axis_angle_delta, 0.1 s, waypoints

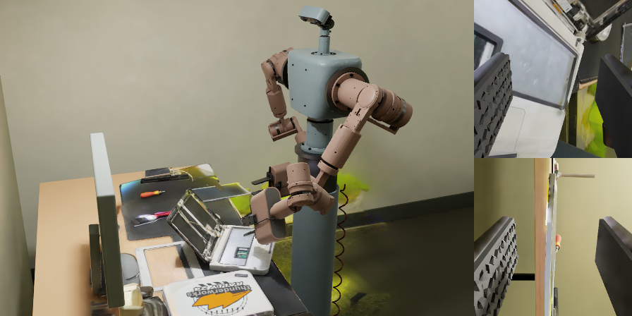R 188 -179 7, 97 25 0, 0 0 100, 40. L 416 323 115, 17 -79 -60, -5 -61 79, 43. Camera 938 1679 873, -32 -88 -34, -94 34 0

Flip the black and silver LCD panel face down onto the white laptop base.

right position: 0.7 0.1 -0.3; rotation: 0.28 -0.70 -0.66 0.5; gripper: 4.1
left position: -0.6 -0.8 0.0; rotation: -0.99 0.01 0.14 3.2; gripper: 4.2
